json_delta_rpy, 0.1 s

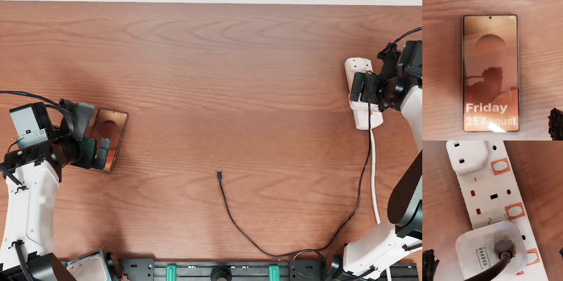R 438 -378 88, 46 -9 -88, -19 -98 0, 95. L 292 314 101, 47 -12 -88, -24 -97 0, 94. Camera 31 35 888, 32 -1 -95, 1 -100 1

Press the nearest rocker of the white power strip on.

{"right": {"position": {"x": -8.4, "y": -7.3, "z": 0.3}, "rotation": {"roll": -0.1, "pitch": 0.4, "yaw": 2.2}, "grip": 1.00}, "left": {"grip": 1.00}}
